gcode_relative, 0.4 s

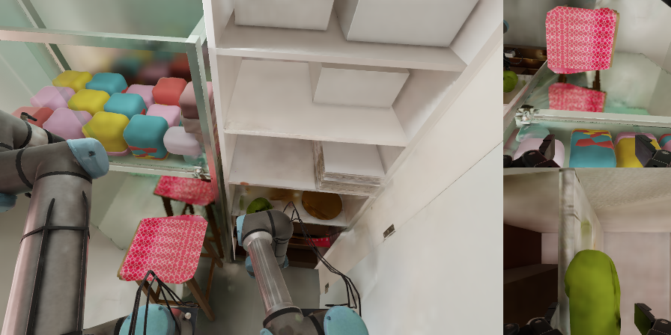R 597 -52 -306, 98 -9 -18, 18 -1 98, 82. L 379 471 402, 44 -1 -90, 2 100 0, 87. Camera -52 6 917, 64 -1 -77, 1 -100 2

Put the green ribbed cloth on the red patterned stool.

T1 G91 G1 X0.6 Y0.1 Z0.5 A0.0 B0.0 C0.0 S41.8
